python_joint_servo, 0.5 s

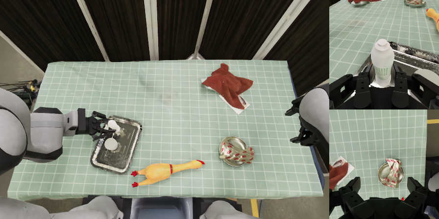R joints -9 -32 -17 -149 -10 115 29, 322 -423 280, -3 2 -100, -100 6 3, 85. L joints 8 15 17 -150 -71 117 119, 365 244 58, 18 -80 -57, -98 -22 -1, 36. Camera 139 -6 848, 37 1 -93, 4 -100 0
right.servo_j([-0.163, -0.563, -0.302, -2.599, -0.169, 2.015, 0.500])
right.gripper.move(0.085)
left.servo_j([0.140, 0.257, 0.299, -2.625, -1.233, 2.034, 2.083])
left.gripper.move(0.036)

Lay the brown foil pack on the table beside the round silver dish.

right.servo_j([-0.173, -0.584, -0.238, -2.856, -0.172, 2.231, 0.692])
right.gripper.move(0.077)
left.servo_j([0.151, 0.240, 0.311, -2.628, -1.202, 2.025, 2.071])
left.gripper.move(0.063)
